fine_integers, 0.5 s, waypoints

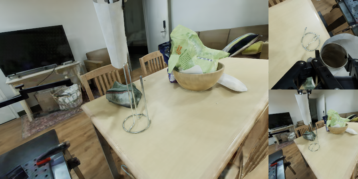R 540 64 471, -30 -25 -92, -84 52 13, 44. Camera 237 -379 396, 52 74 -43, 76 -63 -16
53969,6415,47080,13639,-23854,1043,4391

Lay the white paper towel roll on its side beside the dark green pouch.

60952,2586,27653,15416,-27101,-5235,393
